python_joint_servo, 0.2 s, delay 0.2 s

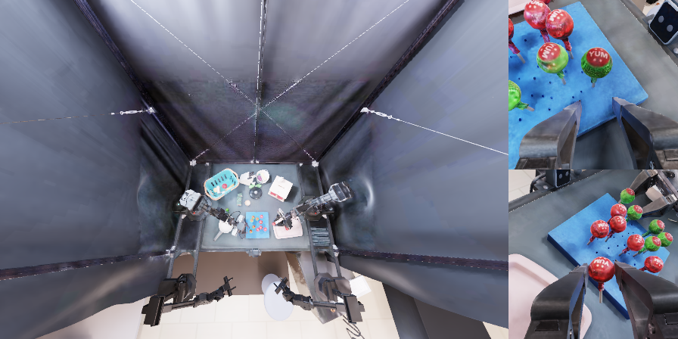R joints 16 -15 66 -21 -24 -12, -134 -139 100, -39 77 -50, 69 61 39, 23. L joints -23 13 49 -1 -27 1, -172 62 32, -32 -75 -58, -92 40 -1, 31. Camera -252 44 1246, 44 -3 -90, 0 -100 3
right.servo_j([0.288, -0.258, 1.155, -0.372, -0.418, -0.215])
right.gripper.move(0.023)
left.servo_j([-0.399, 0.224, 0.859, -0.010, -0.467, 0.014])
left.gripper.move(0.031)

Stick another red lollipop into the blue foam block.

right.servo_j([0.177, -0.104, 1.099, -0.441, -0.702, 0.066])
right.gripper.move(0.008)
left.servo_j([-0.395, 0.230, 0.853, -0.015, -0.458, 0.010])
